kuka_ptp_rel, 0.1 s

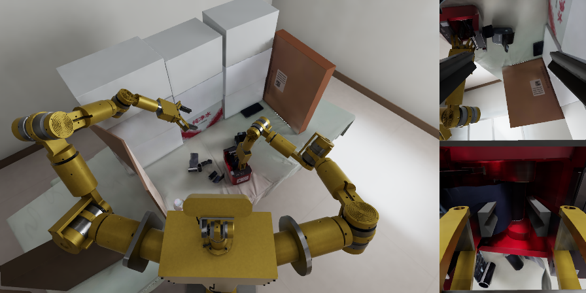R joints -22 82 33 -54 55 89 121, 490 -89 51, 10 16 -98, -93 -34 -15, 35. L joints -69 74 94 -100 -32 -37 93, 562 139 382, 35 -56 -75, 92 35 17, 90. Camera -193 -15 1255, 56 2 -83, 2 -100 -1

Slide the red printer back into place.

R: GRIP(42.7)
L: GRIP(91.0)
